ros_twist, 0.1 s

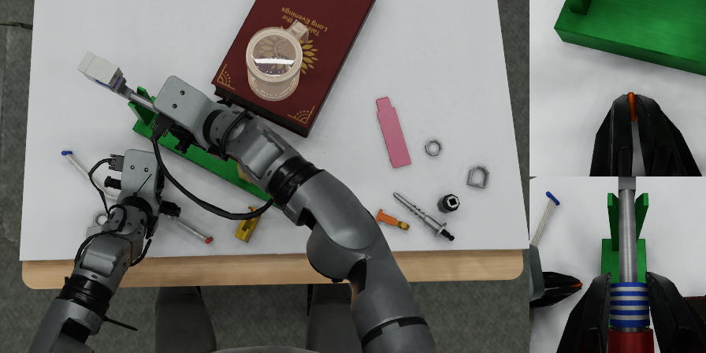R 371 106 117, 36 63 -69, 86 -50 0, 25. L 316 153 10, 69 -18 -70, -26 -97 0, 6. Camera 125 -11 952, 18 -1 -98, -4 -100 0

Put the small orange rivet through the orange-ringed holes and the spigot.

right_twist: {linear: {x: 0.000, y: 0.000, z: 0.000}, angular: {x: 0.00, y: 0.00, z: 0.00}}
right_gripper: {position: 0.000}
left_twist: {linear: {x: 0.002, y: -0.004, z: 0.021}, angular: {x: 0.00, y: 0.00, z: 0.00}}
left_gripper: {position: 0.000}
